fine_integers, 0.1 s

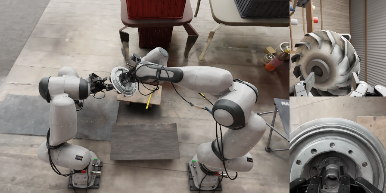R 467 135 305, -2 66 -75, 0 -75 -66, 31. L 474 227 288, 0 -84 55, 1 55 84, 75. Camera -108 -17 1210, 46 2 -89, 2 -100 -1
46727,13511,30472,-24219,-47,236,3066,47385,22738,28763,9885,25,-51,7472

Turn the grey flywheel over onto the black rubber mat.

47529,14233,33097,-23435,5,7,0,47414,21548,29051,9357,1,-37,7448
